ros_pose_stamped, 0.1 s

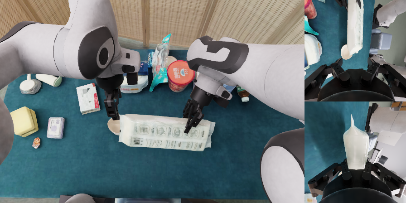R 341 -114 138, -72 34 -61, -67 -11 73, 48. L 353 122 260, -36 -7 -93, -92 -12 36, 85. Camera 157 -3 832, 36 2 -93, 9 -100 1
right_pose: {position: {x: 0.3412, y: -0.1137, z: 0.1380}, orientation: {x: 0.617, y: -0.650, z: -0.414, w: 0.159}}
right_gripper: {position: 0.0482}
left_pose: {position: {x: 0.3526, y: 0.1221, z: 0.2598}, orientation: {x: 0.740, y: -0.647, z: -0.112, w: 0.147}}
left_gripper: {position: 0.0847}

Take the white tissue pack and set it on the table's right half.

right_pose: {position: {x: 0.3257, y: -0.1525, z: 0.1380}, orientation: {x: 0.615, y: -0.645, z: -0.420, w: 0.170}}
right_gripper: {position: 0.0083}
left_pose: {position: {x: 0.3566, y: 0.1602, z: 0.2798}, orientation: {x: 0.738, y: -0.648, z: -0.126, w: 0.141}}
left_gripper: {position: 0.0850}
